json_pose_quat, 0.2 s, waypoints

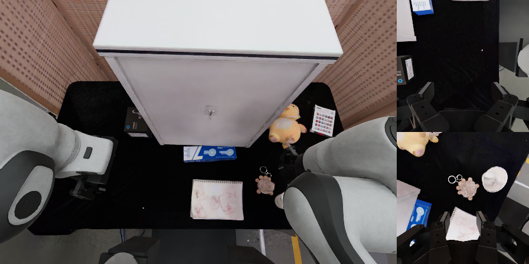R 361 -263 265, 1 1 -100, -89 -45 -1, 41. L 322 250 303, -4 -2 -100, -100 0 4, 85. Camera 263 -3 797, 37 2 -93, 8 -100 1
{"right": {"position": [0.361, -0.263, 0.265], "rotation": [0.005, -0.851, 0.525, -0.003], "gripper": 0.041}, "left": {"position": [0.322, 0.250, 0.303], "rotation": [0.020, 0.707, -0.707, -0.008], "gripper": 0.085}}

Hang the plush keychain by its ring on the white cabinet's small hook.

{"right": {"position": [0.372, -0.265, 0.243], "rotation": [0.005, -0.894, 0.448, -0.003]}}
